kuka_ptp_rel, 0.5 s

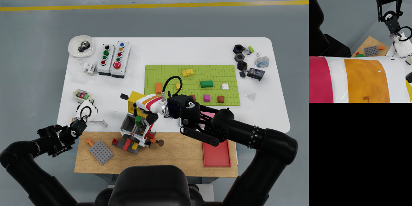R joints 119 -33 -6 100 -22 17 -23, 333 49 354, -45 63 -63, 81 59 0, 22, tips -71 113 181, -80 165 200, -69 120 145, -87 120 134, -108 124 127. L joints -86 46 42 -89 112 2 23, 445 337 62, -3 30 -95, 92 -36 -14, 33, tips -1 139 171, 4 196 183, 17 144 132, 32 153 122, 53 161 116. Camera 19 -29 1207, 41 2 -91, 2 -100 -2

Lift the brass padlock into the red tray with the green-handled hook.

R: GRIP(5.3)
L: PTP_REL {A1 2.62, A2 -0.04, A3 -2.36, A4 1.24, A5 0.95, A6 -1.05, A7 0.75}
L: GRIP(37.6)
